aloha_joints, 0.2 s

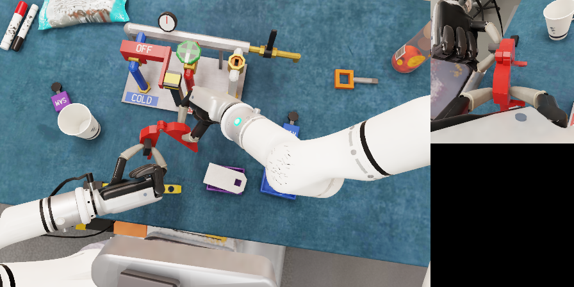R joints 85 -73 4 -120 -7 45 -4, 272 39 171, -57 58 -58, 82 40 -40, 17, tips -4 76 124, -2 118 130, -9 86 77, -27 85 72, -46 91 69. L joints 2 -80 -17 -114 155 27 113, 232 101 172, 99 -2 -12, -6 -94 -35, 11, tips -2 78 132, 0 115 139, 10 86 85, 28 87 81, 46 93 78. Camera 127 -52 755, 22 4 -97, 15 -99 -1
[0.043, -1.402, -0.291, -1.992, 2.701, 0.467, 1.978, 0.12, -0.002, 0.078, 0.132, 0.000, 0.115, 0.139, 0.010, 0.086, 0.085, 0.028, 0.087, 0.081, 0.046, 0.093, 0.078, 1.490, -1.278, 0.077, -2.093, -0.120, 0.789, -0.077, 0.18, -0.004, 0.076, 0.124, -0.002, 0.118, 0.130, -0.009, 0.086, 0.077, -0.027, 0.085, 0.072, -0.046, 0.091, 0.069]

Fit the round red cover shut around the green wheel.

[0.043, -1.402, -0.291, -1.992, 2.701, 0.466, 1.978, 0.00, -0.002, 0.077, 0.132, 0.000, 0.115, 0.138, 0.010, 0.086, 0.085, 0.028, 0.087, 0.081, 0.046, 0.093, 0.078, 1.732, -1.218, 0.016, -2.112, 0.128, 0.762, -0.153, 0.10, -0.004, 0.076, 0.124, -0.002, 0.118, 0.130, -0.009, 0.086, 0.077, -0.027, 0.085, 0.072, -0.046, 0.091, 0.069]
